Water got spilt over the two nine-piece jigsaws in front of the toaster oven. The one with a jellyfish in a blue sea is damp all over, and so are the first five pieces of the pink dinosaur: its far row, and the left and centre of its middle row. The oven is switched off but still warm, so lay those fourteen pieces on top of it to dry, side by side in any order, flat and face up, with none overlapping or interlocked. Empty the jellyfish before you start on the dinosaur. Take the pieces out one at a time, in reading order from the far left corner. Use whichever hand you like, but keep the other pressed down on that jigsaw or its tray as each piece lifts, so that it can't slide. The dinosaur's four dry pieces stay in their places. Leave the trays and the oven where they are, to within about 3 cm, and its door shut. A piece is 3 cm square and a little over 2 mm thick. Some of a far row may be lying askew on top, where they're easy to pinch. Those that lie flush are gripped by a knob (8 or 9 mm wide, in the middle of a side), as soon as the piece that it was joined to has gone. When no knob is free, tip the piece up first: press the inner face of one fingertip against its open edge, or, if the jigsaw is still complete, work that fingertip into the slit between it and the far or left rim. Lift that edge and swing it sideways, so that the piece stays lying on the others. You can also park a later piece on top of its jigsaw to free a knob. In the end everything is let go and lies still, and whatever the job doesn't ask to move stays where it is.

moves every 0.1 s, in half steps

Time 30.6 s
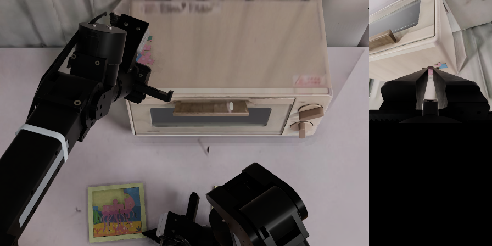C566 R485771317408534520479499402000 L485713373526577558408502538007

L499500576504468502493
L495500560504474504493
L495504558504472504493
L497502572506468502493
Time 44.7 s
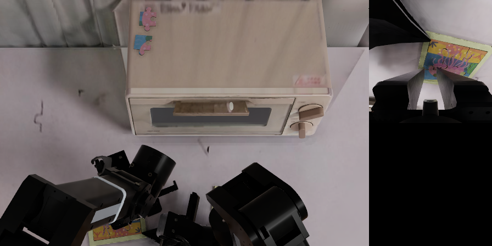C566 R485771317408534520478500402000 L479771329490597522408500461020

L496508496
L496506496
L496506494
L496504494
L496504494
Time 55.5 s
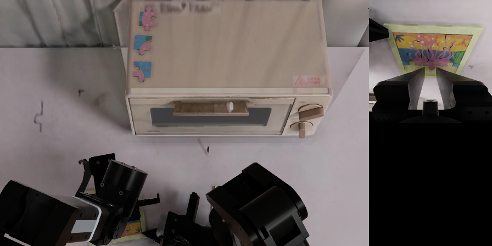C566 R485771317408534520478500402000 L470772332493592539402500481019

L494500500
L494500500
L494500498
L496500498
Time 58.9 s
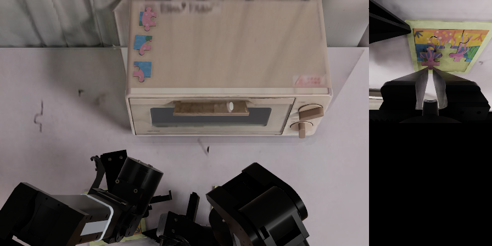C566 R485771317408534520478500402000 L476770333492591540402500480007

L508514496
L504506498
L500500502500500500514
L498502500500500500513
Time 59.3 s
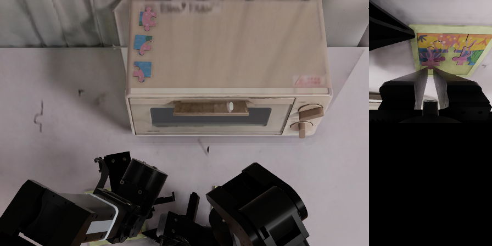C566 R485771317408534520478500402000 L477771333492591540402500480014

L498494500500500500510
L498486500
L498472498
L498464496
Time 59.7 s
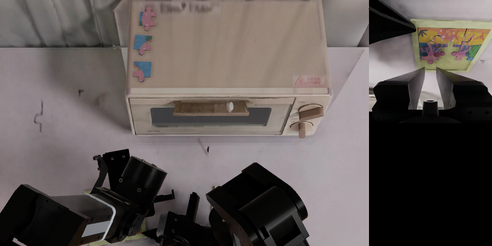C566 R485771317408534520478500402000 L477767333492591540402500480019

L498476498
L498492496
L498502494
L498500496
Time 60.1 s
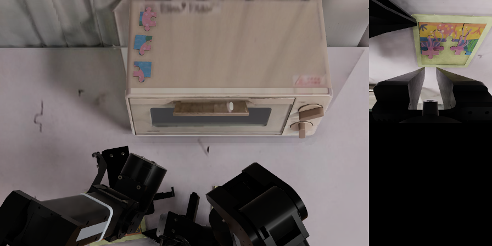C566 R485771317408534520478500402000 L477765333492591540402500480019

hold
hold
hold
hold
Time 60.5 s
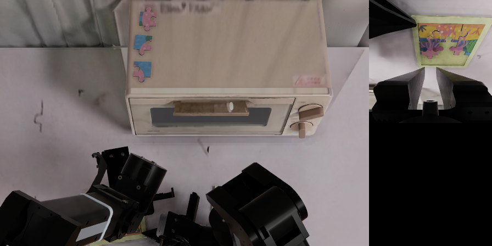C566 R485771317408534520478500402000 L477765333492591540402500480019

hold
L473502513502516498500
L447502524504530498500
L459500522504526498500
L467498523506532496500
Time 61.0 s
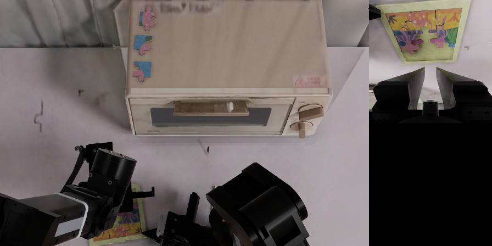C566 R485771317408534520478500402000 L468765336497591542400500492019

L461500524506542492500
L457500522508546494500
L477498515508550494500
L498498504508552492500
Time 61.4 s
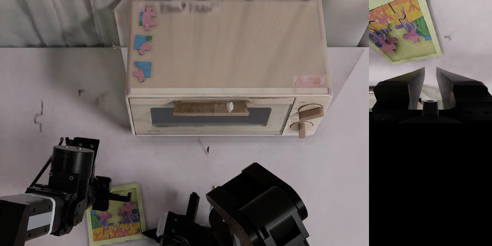C566 R485771317408534520478500402000 L461766339510589544401503517019

L502498498508550492500
L508498492508550492500
L510496490510550492500
L515496489510548492500
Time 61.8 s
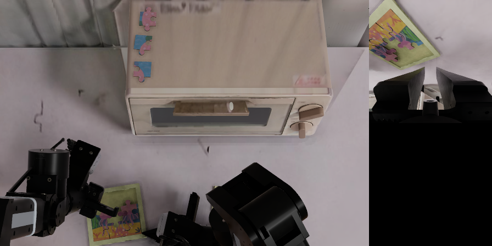C566 R485771317408534520478500402000 L460766338525587542410505543019

L517498487508548492500
L521498483508548492500
L523500479506550492500
L525498479508550490500
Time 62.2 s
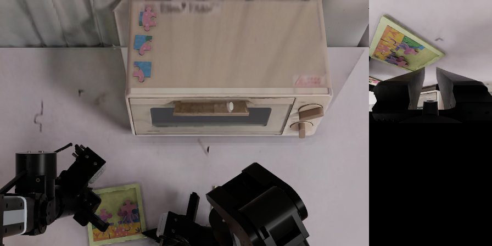C566 R485771317408534520478500402000 L462766336538585537425505566019

L525498479508548490500
L525496477508548490500
L525496477506548490500
L525496475506548490500
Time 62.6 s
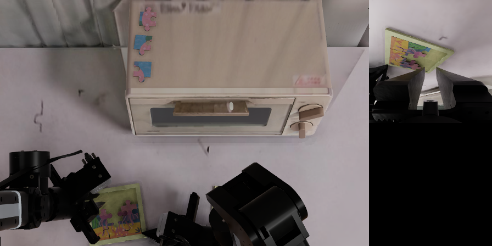C566 R485771317408534520478500402000 L465766332550582528446504584019

L525496475506548490500
L523498473507548488500
L523500473507548488500
L521508477504538490500
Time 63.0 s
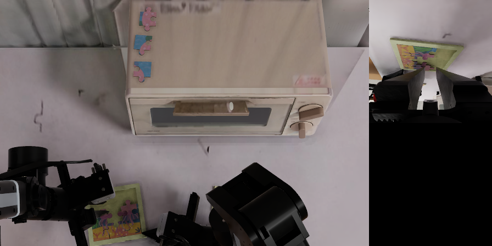C566 R485771317408534520478500402000 L467767329558580516471502596019

L517510483502526490500
L515512487502516492500
L512504491500510492500
L510504494500506492500
